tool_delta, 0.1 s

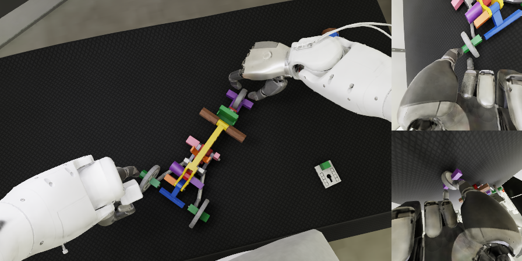R 122 875 335, -22 97 -12, 80 10 -60, 23, tips -42 -81 195, -40 -112 196, -20 -77 100, 0 -78 94, 18 -84 82. L -143 875 113, 59 70 40, -35 67 -65, 22, tips -42 81 193, -41 111 193, -22 77 101, -3 78 96, 16 84 85. Camera 940, 0 97 26, 100 0 0

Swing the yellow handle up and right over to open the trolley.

R500500502500500500502t500500500i500500500r500500500l500500500 L500500500500500500502t500500500i500500500r500500500
